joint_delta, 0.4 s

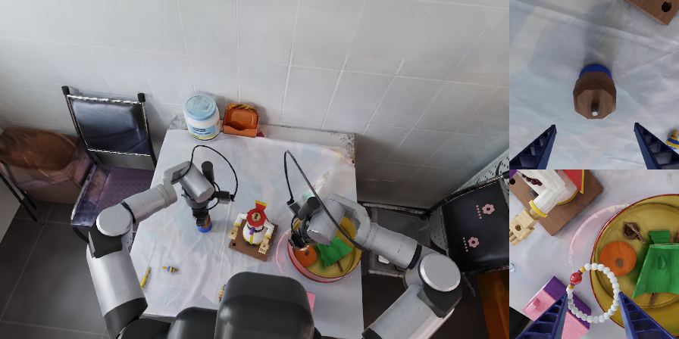R joints -87 -67 70 -113 -92 77 -59, 361 -146 221, 11 15 -98, 60 -80 -5, 50. L joints -85 57 -83 -78 92 73 122, 449 220 137, 2 -1 -100, -97 -26 -2, 77. Camera 28 0 1264, 49 3 -87, 11 -99 2

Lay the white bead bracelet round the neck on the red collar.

R475609481579527548539493 L518491522511485518508501
